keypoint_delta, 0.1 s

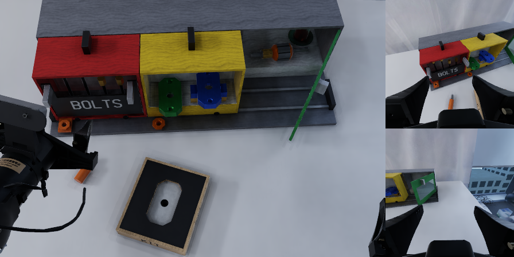R 338 587 182, 14 19 97, 99 1 -15, 98. L -200 546 316, 19 45 87, 97 7 -24, 82. Camera 755, 0 88 48, 100 0 0

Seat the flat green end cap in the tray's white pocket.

L523503525508488497518497502
